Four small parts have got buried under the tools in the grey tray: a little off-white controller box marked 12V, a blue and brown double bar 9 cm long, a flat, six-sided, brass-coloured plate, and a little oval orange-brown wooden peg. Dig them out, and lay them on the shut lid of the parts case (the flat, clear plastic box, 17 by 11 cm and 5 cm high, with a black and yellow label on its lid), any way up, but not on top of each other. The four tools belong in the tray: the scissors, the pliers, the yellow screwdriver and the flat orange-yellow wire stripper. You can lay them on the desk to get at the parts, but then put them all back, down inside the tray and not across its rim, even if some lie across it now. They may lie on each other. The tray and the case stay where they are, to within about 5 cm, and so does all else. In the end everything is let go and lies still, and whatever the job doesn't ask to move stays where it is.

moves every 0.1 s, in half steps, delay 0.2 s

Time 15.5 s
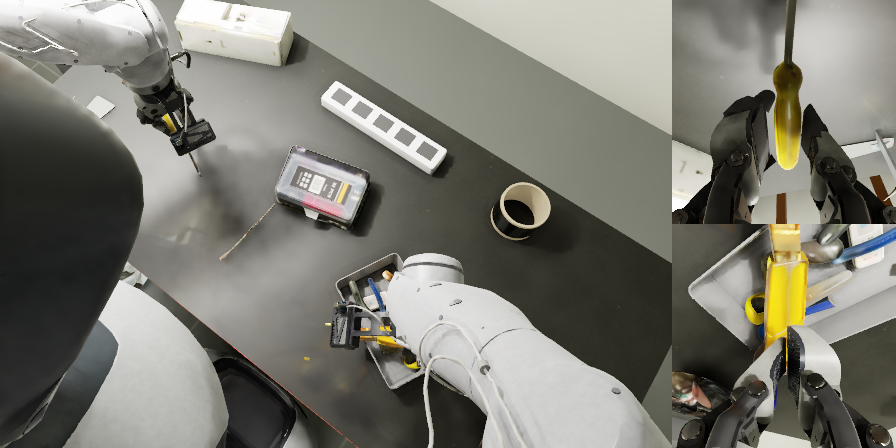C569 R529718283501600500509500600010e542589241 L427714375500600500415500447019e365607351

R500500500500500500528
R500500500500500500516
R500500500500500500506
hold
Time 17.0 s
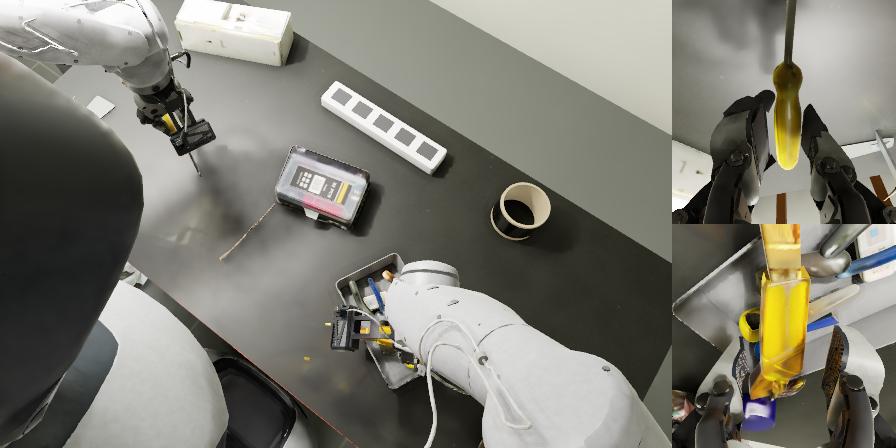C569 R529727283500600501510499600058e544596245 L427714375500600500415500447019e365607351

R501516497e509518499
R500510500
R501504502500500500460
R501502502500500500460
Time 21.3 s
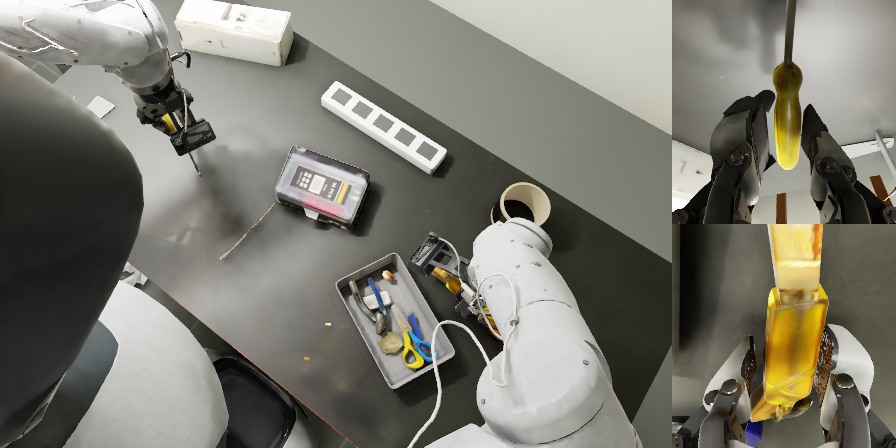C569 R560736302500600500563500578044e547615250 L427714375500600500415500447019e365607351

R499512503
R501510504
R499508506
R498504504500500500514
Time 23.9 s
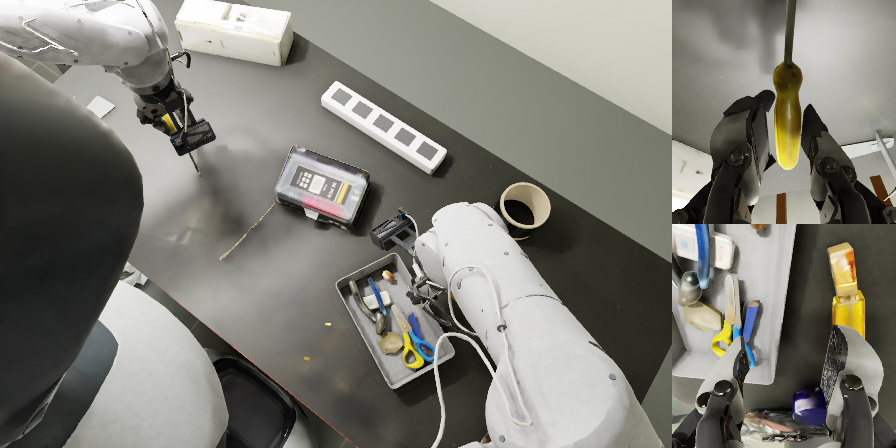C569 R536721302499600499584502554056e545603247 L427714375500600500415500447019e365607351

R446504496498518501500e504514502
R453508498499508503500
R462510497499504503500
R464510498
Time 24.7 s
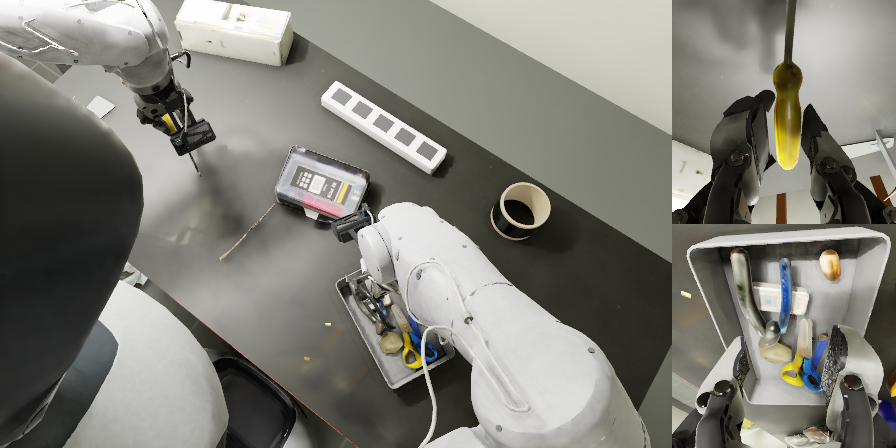C569 R519724302498600498591503542056e544605251 L427714375500600500415500447019e365607351

R486504500
R486504500
R486504500
R487504499
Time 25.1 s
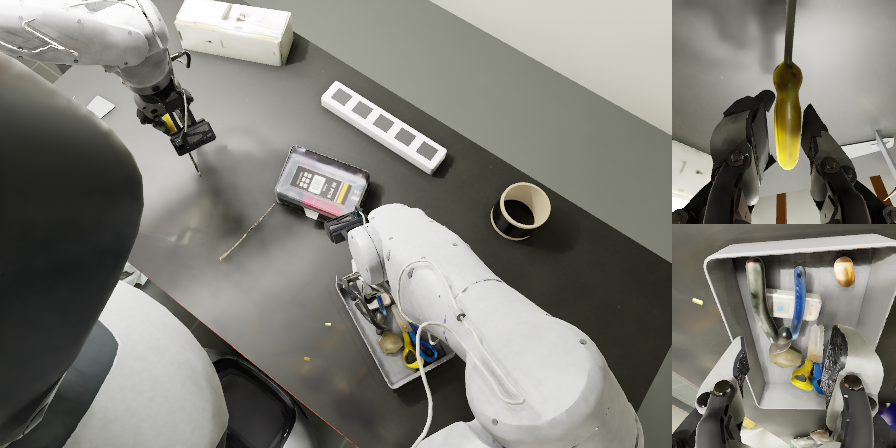C569 R516724303498600498591503541056e543606252 L427714375500600500415500447019e365607351

R492502498
R496500501
R498500501
hold
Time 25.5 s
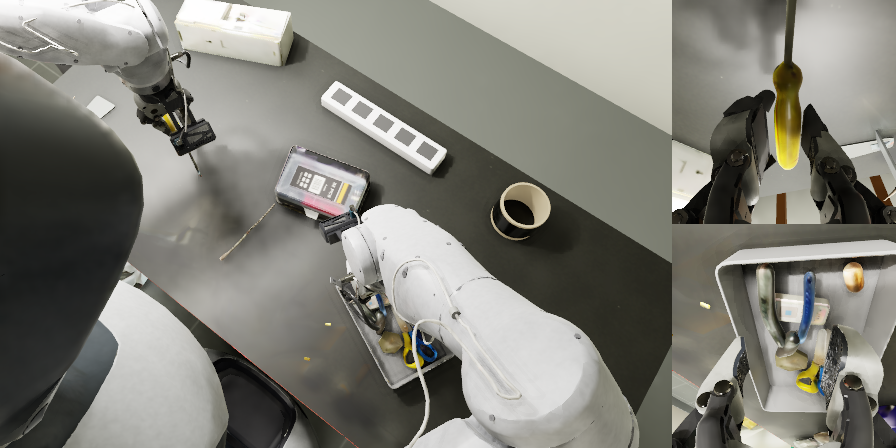C569 R515725302498600498591503541056e543606253 L427714375500600500415500447019e365607351

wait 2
R500510500
R502522499
R503534498
R502544496
R502538496
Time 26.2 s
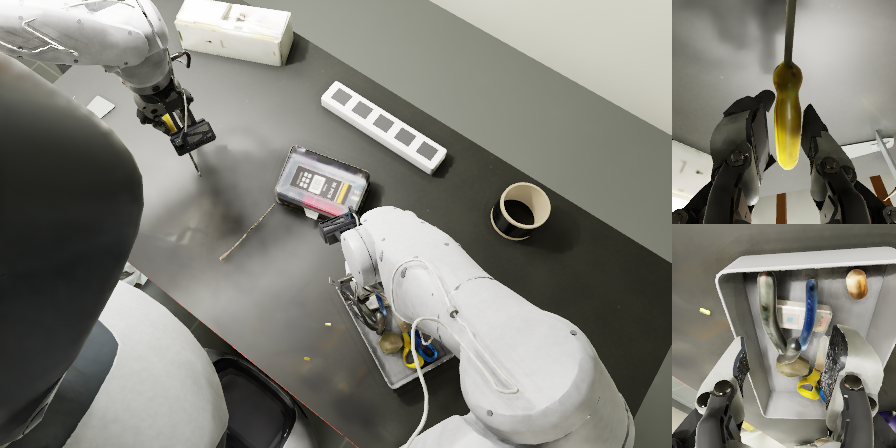C569 R515728303497600499591503541056e543609254 L427714375500600500415500447019e365607351

R502528496
R503516498
R503510498e505514497
R503506498500502500460e505510497
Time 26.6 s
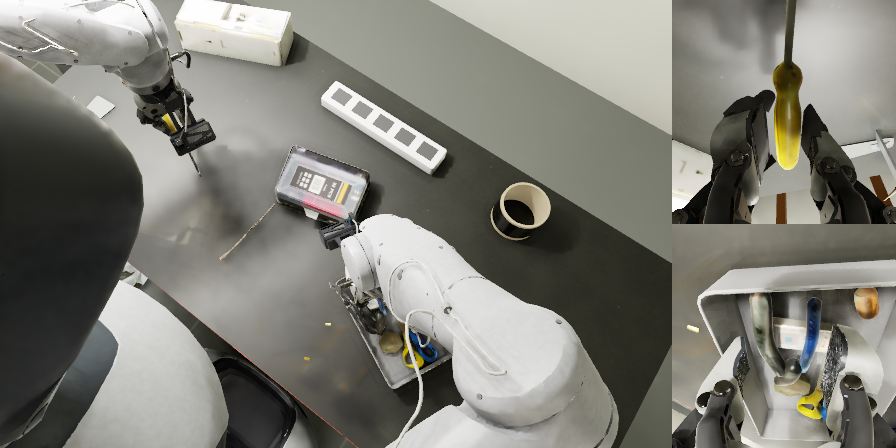C569 R514734302497600499591503541056e543612256 L427714375500600500415500447019e365607351

R502502499500502500460
R503500501500502500460
R503500501500500500460
R503500501500500500460
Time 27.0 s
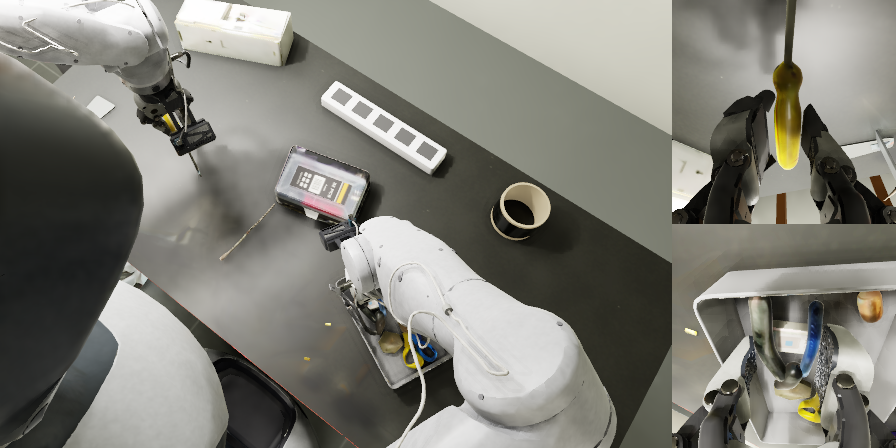C569 R515735302497600498591503540045e543613256 L427714375500600500415500447019e365607351

R502488499
R502476499
R502448499
R499426503
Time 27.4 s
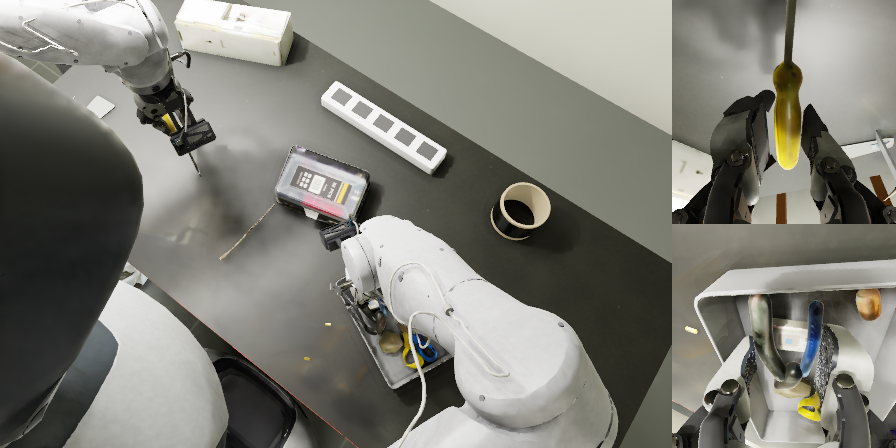C569 R515733302497600498591503540045e543611255 L427714375500600500415500447019e365607351

R500434507
R501454504e510482476
R500476500e510498483
R499490503
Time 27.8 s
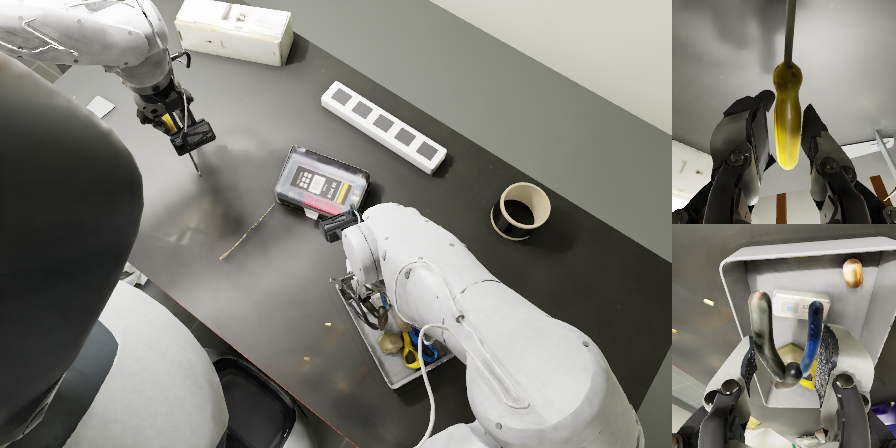C569 R515722302498600498591503541045e544606251 L427714375500600500415500447019e365607351

hold
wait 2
R511498526500496500490
R522500550501494497490
R529502567502492496490
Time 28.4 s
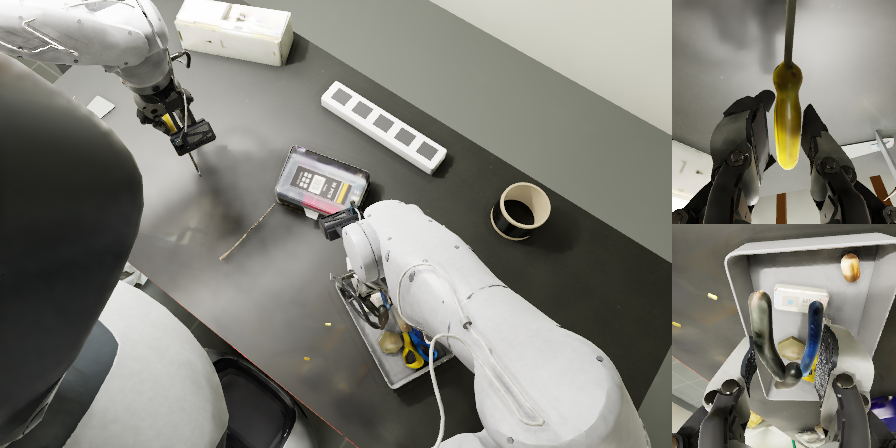C569 R516720304497600498591504542045e544606251 L427714375500600500415500447019e365607351

R526502567502490499490
R529502567502492499490e488532528
R529504567501492497490e486538529
R525508568502490499490
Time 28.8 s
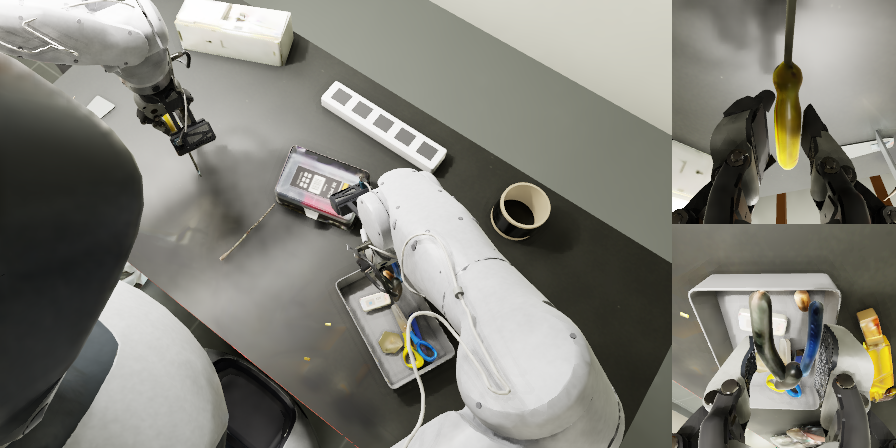C569 R522720317499600499588501547045e541610257 L427714375500600500415500447019e365607351

R524508566502490499490
R525520561501492497490
R524530559501492497490
R517532549502494499490
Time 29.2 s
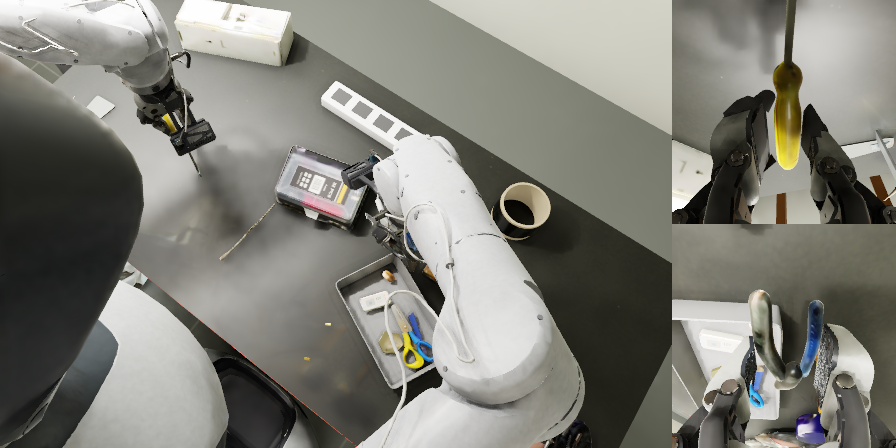C569 R528722330500600500585500553045e537617263 L427714375500600500415500447019e365607351

R510538532e480552521
R503542515e486548512
R496540505
R497532507
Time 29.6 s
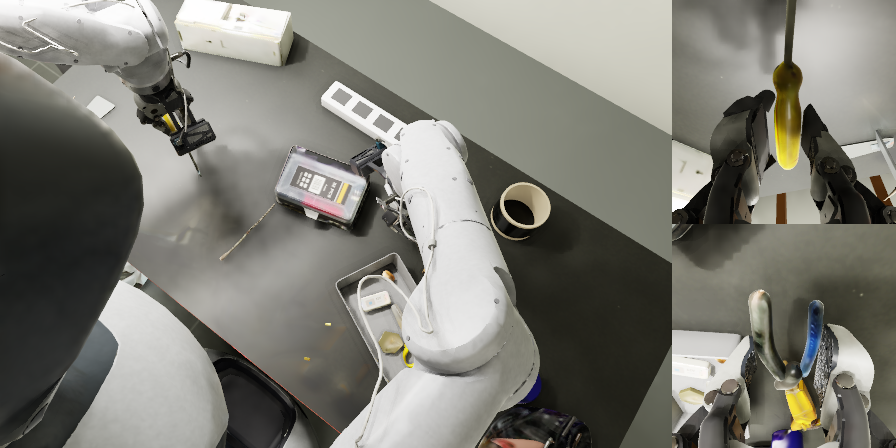C569 R531729337501600501583499555045e533626268 L427714375500600500415500447019e365607351

R497524507
R498520504
R498512501
R498512501
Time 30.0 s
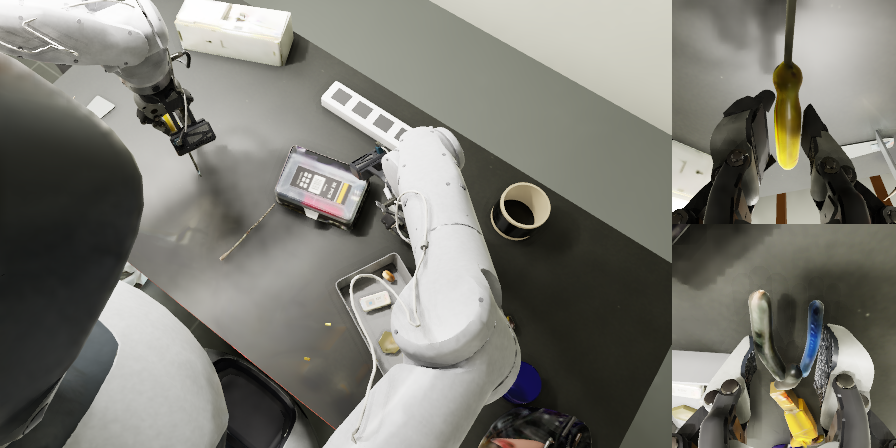C569 R531734338500600501583499555045e531631269 L427714375500600500415500447019e365607351

R498512501
R497514499
R497514499
R497512499
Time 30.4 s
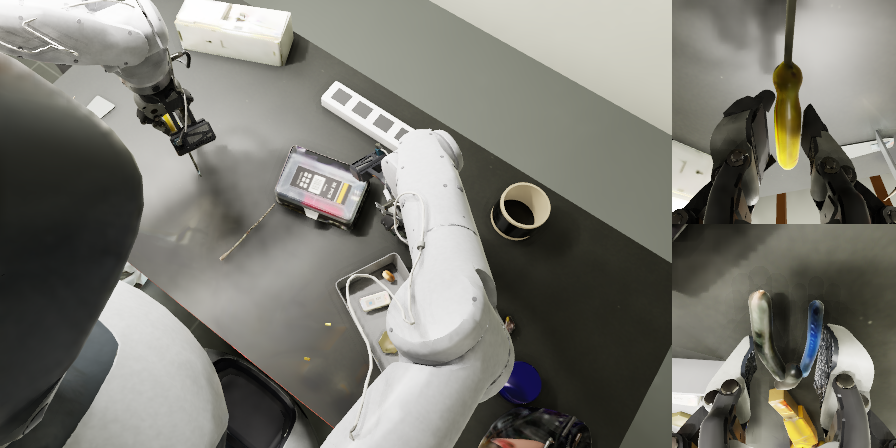C569 R531736338500600501584499555045e530632270 L427714375500600500415500447019e365607351

R498510501
R498506501500498500514
R500504500499498498513
R499502498499500498511
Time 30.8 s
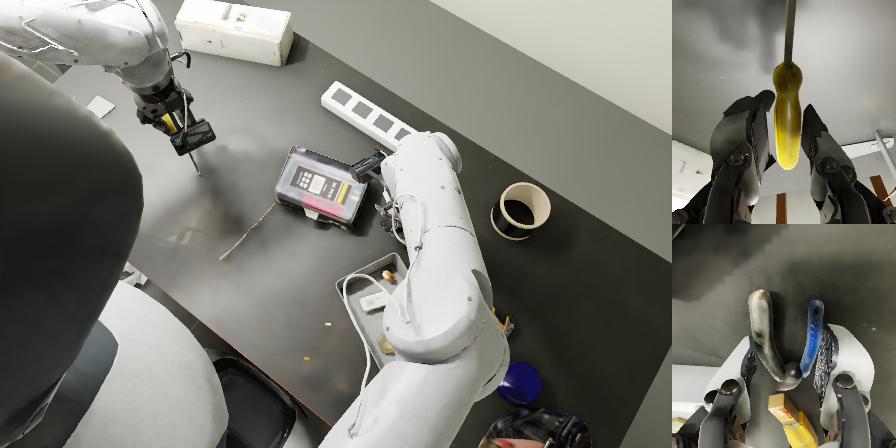C569 R531737338500600501583499555045e529634270 L427714375500600500415500447019e365607351

hold
hold
hold
hold
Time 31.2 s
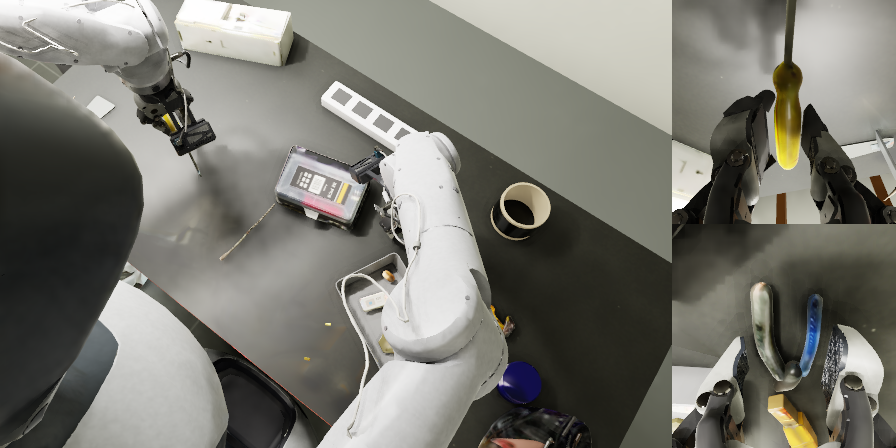C569 R531738338501600500583499555056e529633270 L427714375500600500415500447019e365607351

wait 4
R500478500
R500456500
R501428494
R499412484
R493434461512506496487
R489462445524512493487e573442419
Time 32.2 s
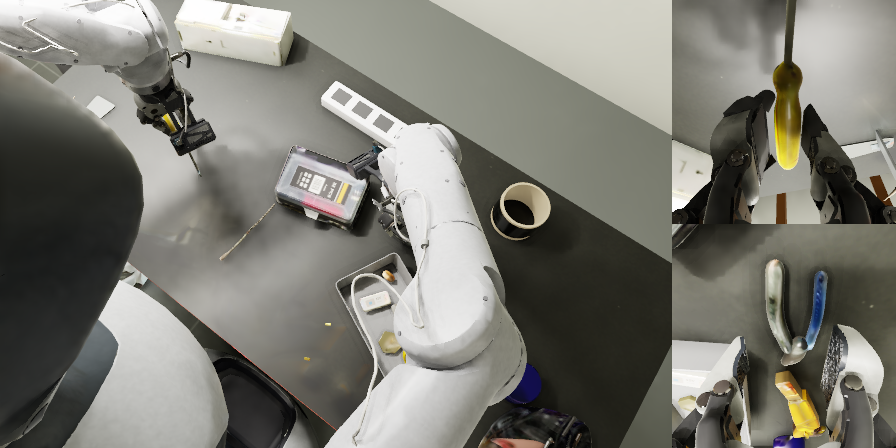C569 R530726336501600499583499555056e534625266 L427714375500600500415500447019e365607351

R492486452515506497491e551474440
R488494457515506497485
R489500459522510492486
R487504453514506495492
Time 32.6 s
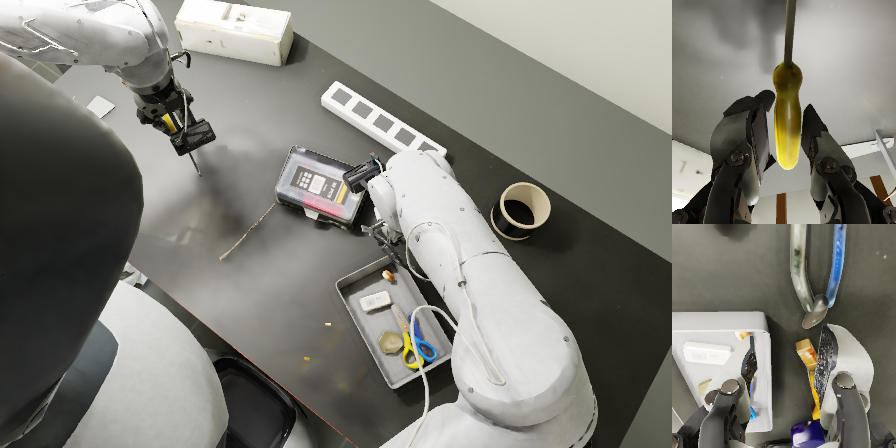C569 R528722328508599513587487548038e543616256 L427714375500600500415500447019e365607351

R494508463506502498500
R494508473
R495510475503502501500e515512480
R498508482e514512481
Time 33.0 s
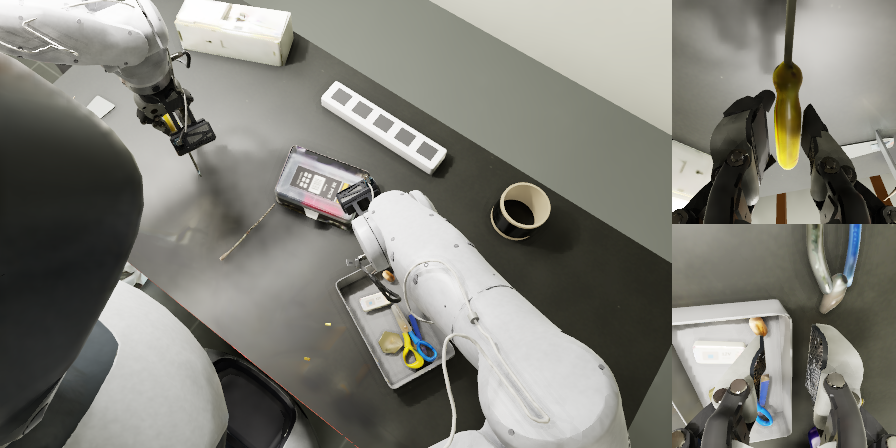C569 R526723319510598519587482545031e547615249 L427714375500600500415500447019e365607351

R496508483
R496506488
R498506489502500499500
R498506489
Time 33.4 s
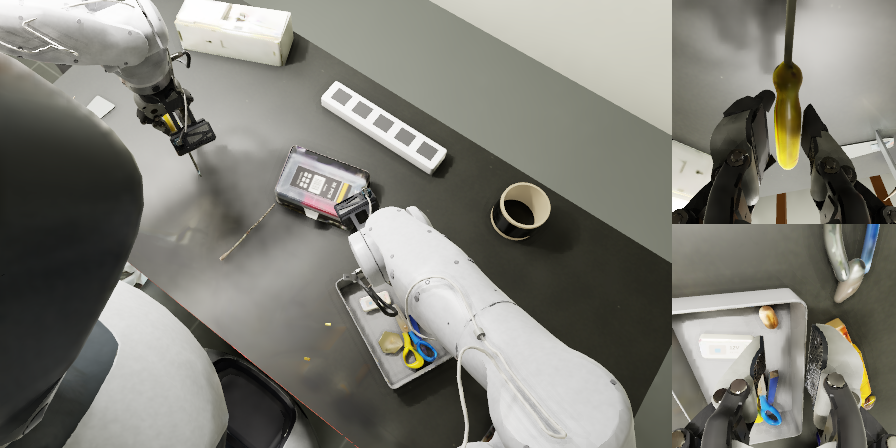C569 R525725316510597520588482544031e549616247 L427714375500600500415500447019e365607351

R498506489
R499506491503502501500
R499504496
R499502496
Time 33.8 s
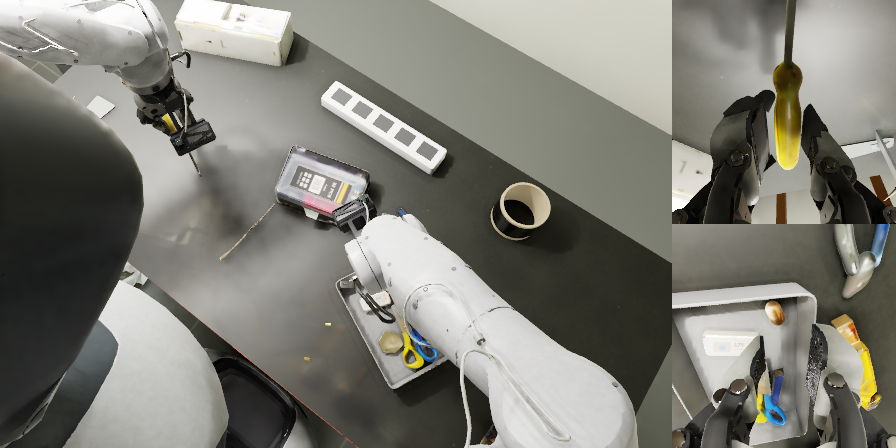C569 R525726314511597521588480544031e550616246 L427714375500600500415500447019e365607351

hold
hold
hold
hold
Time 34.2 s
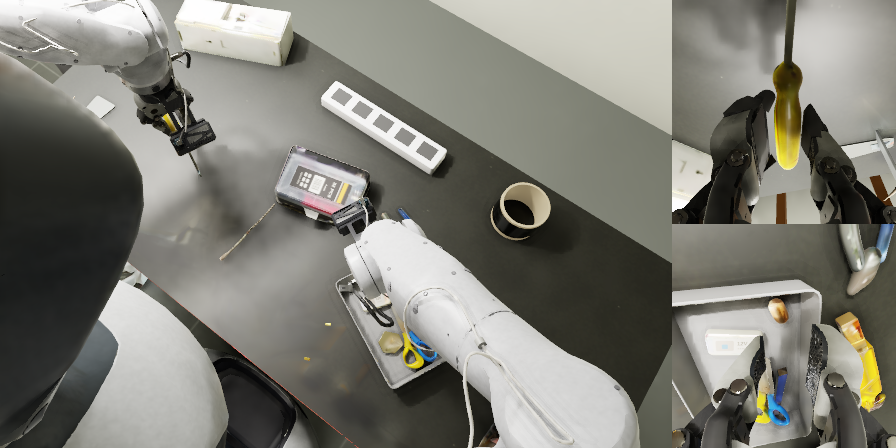C569 R525726313511597521588481543031e550617246 L427714375500600500415500447019e365607351

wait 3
R500514500
R500526500
R499542498
R499548498
R498542497
R495532496
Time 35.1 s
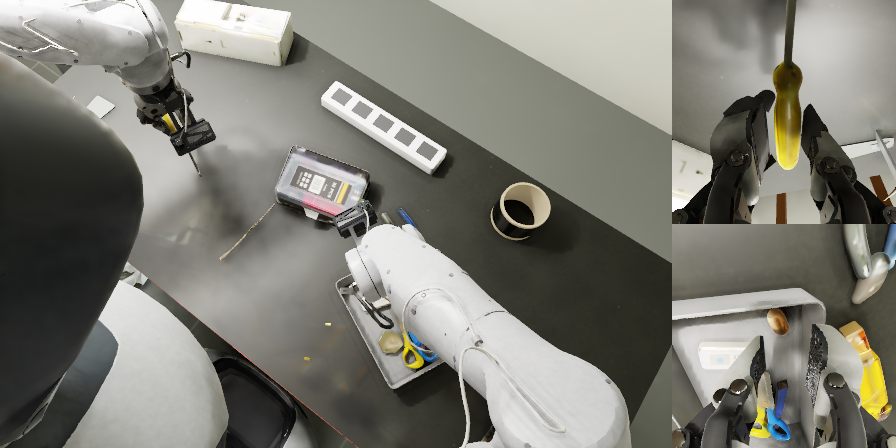C569 R525733314511597522588480543031e550620247 L427714375500600500415500447019e365607351

R493518497495496506494
R493512497488492511494
R497506499486492512492
R496502501487490513494e500514500
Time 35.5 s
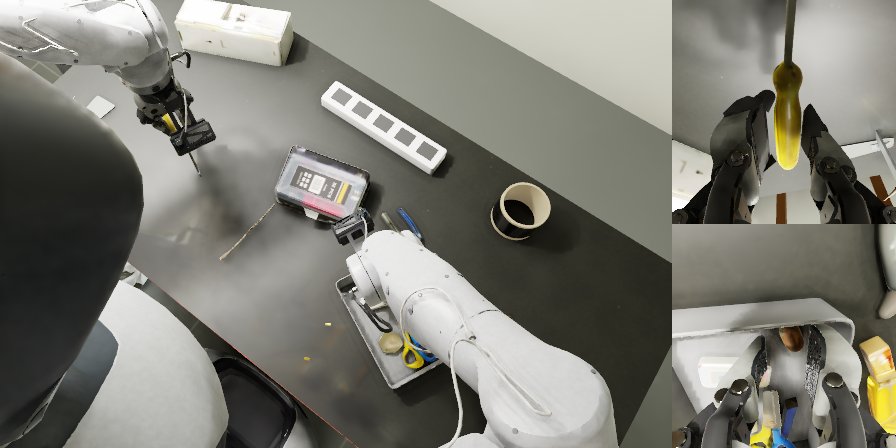C569 R524737312507598519588485546027e549623248 L427714375500600500415500447019e365607351

R499500503493496507477e502512496
R502500503499502503479
R498500501500500500486
R498500501500500500486
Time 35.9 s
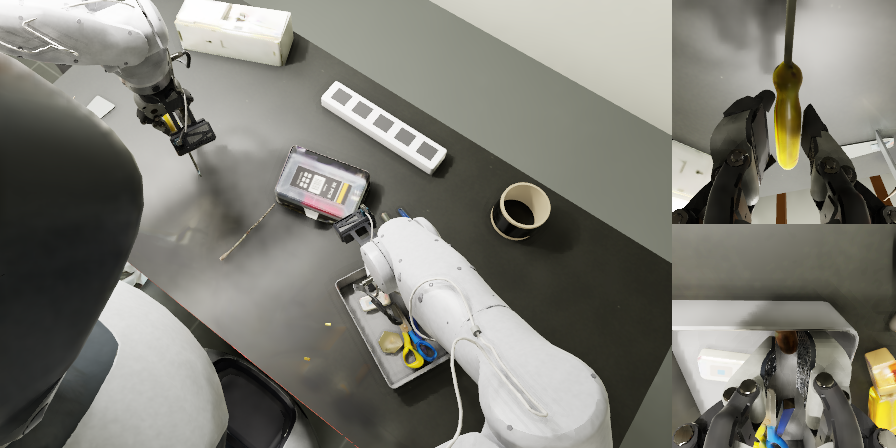C569 R524738312500599512586494550015e549625249 L427714375500600500415500447019e365607351

R498500501500500500486
R498488501
R498476501
R499446503
R501424502
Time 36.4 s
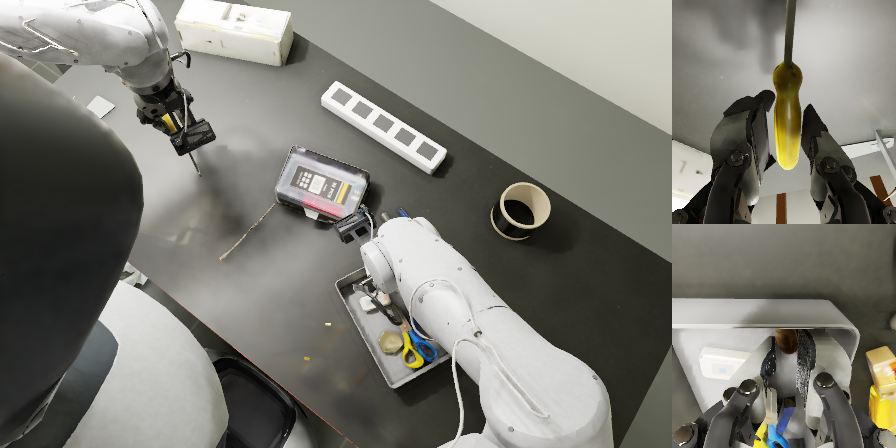C569 R523736312500599512586494550015e549623247 L427714375500600500415500447019e365607351

R502422506
R503430505
R502460503e508492483
R501484504e505506489
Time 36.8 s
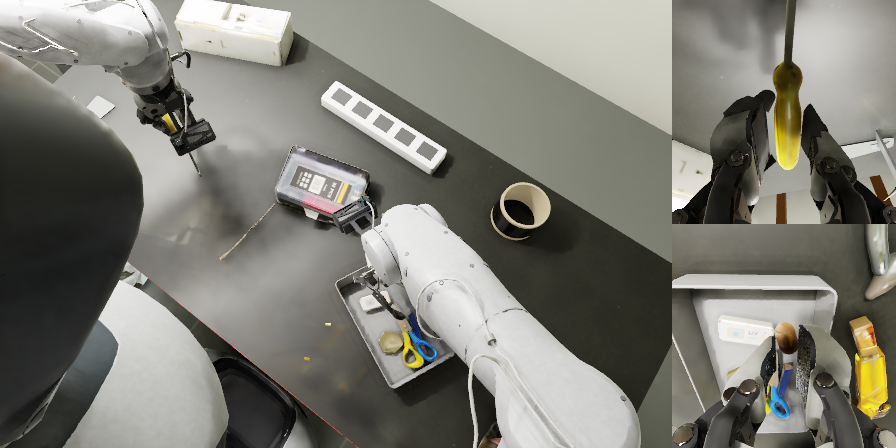C569 R523722312500599511586494550015e551617244 L427714375500600500415500447019e365607351

hold
hold
hold
hold
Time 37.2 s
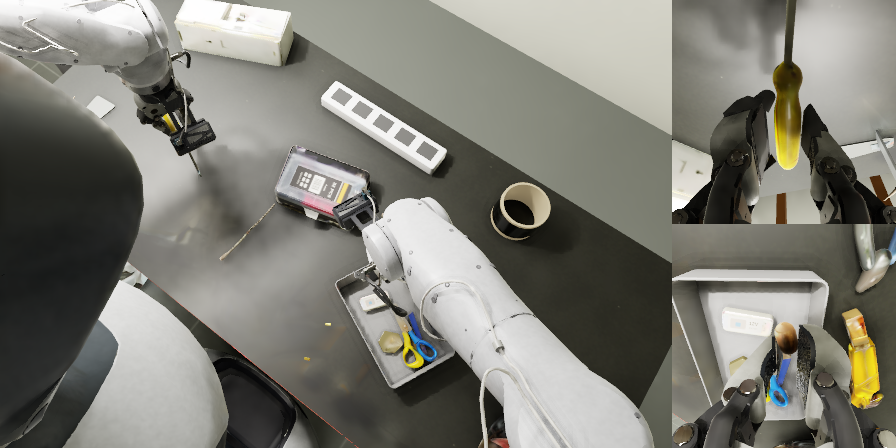C569 R523720312500599512586494550015e551617244 L427714375500600500415500447019e365607351

R493496525500498500490
R484494550500496500490
R476492567500494500490
R473494570
R472494568500496500490
R470496566500494500490
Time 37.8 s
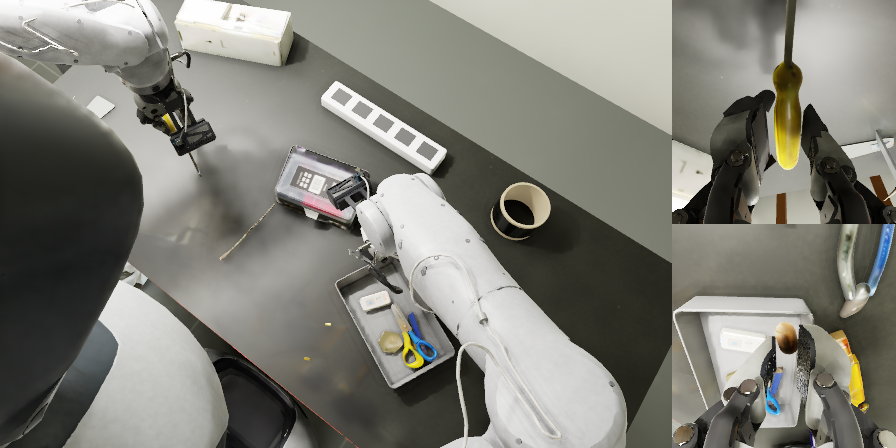C569 R520719324500599512585494552015e546618251 L427714375500600500415500447019e365607351

R470498569500492500490e464530549
R472498568500492500490e463532545
R469502568501494502490
R470502569501494502490
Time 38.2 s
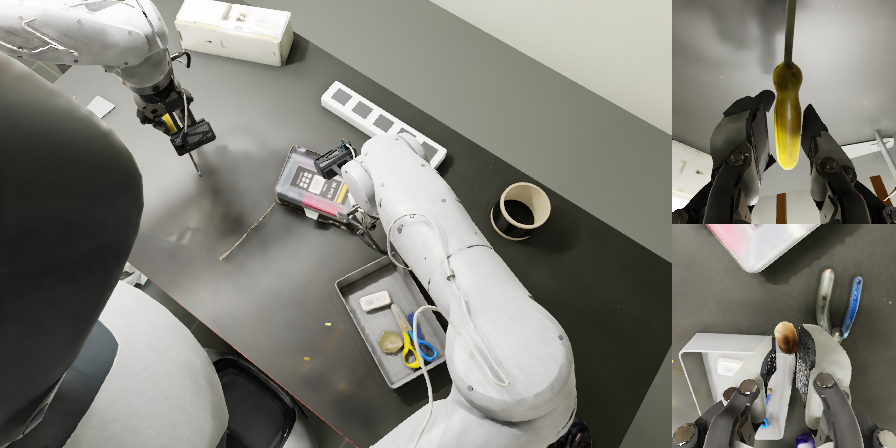C569 R516718335500599511583494556015e540621260 L427714375500600500415500447019e365607351

R471502564500494500490
R482502537
R483510529
R487514531
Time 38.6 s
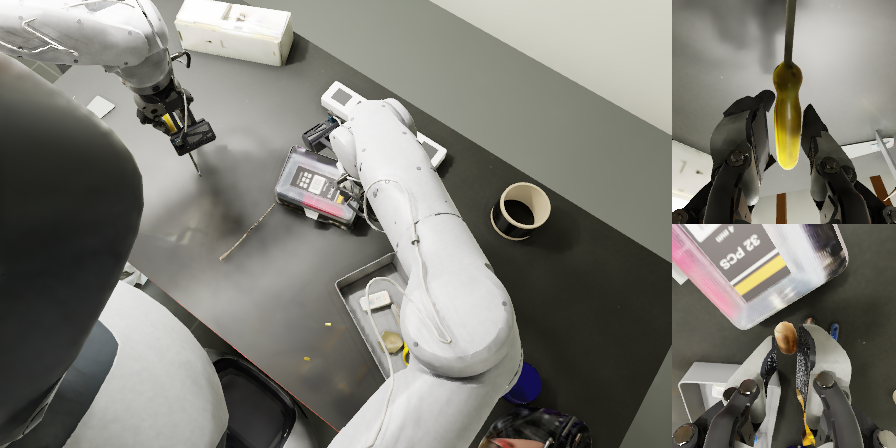C569 R510719348499599512580494559015e530627270 L427714375500600500415500447019e365607351

R484514530500498500490
R485512525
R488510521
R491508516
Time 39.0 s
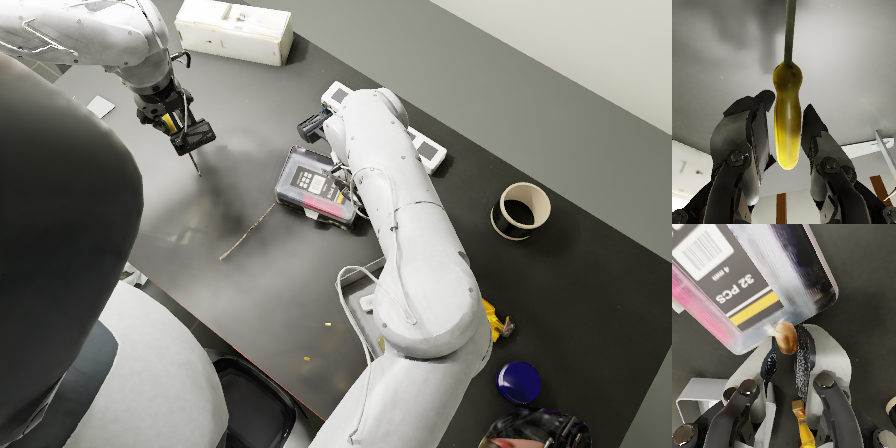C569 R509721353499599512580494560014e525630273 L427714375500600500415500447019e365607351

R494504509
R498506504
R498510501
R498514501
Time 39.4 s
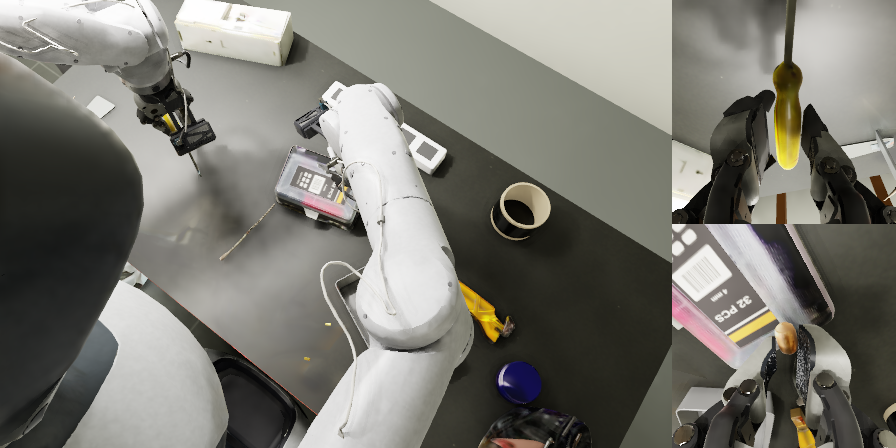C569 R508722356499599512580494560014e522632275 L427714375500600500415500447019e365607351

R498514501
R498510501
R498508501
R498504501500498500514
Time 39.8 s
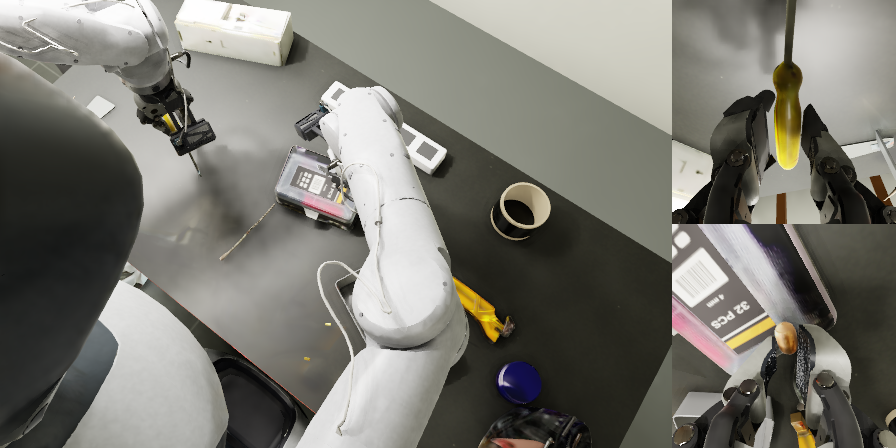C569 R508725355499599511580494560014e521633275 L427714375500600500415500447019e365607351

R498502501500498500512
R498500501500498500509
hold
hold
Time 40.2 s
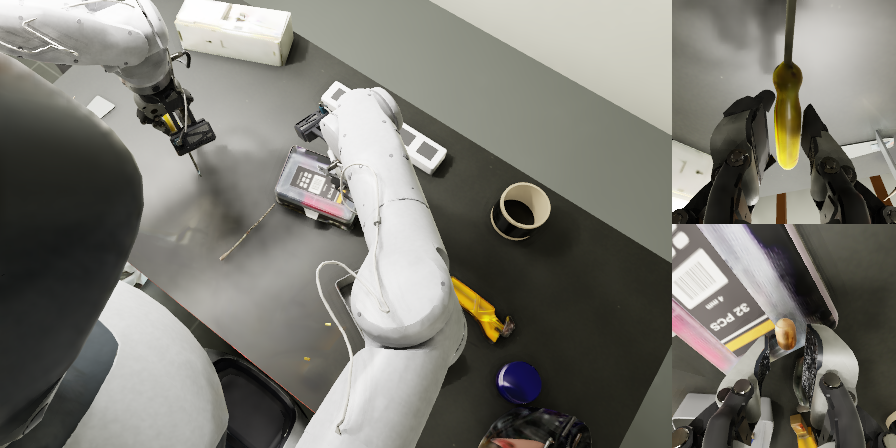C569 R508725355499599511580494560025e521633275 L427714375500600500415500447019e365607351

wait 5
R502476492
R503452483
R511458470500490500500
R513478459499478498500
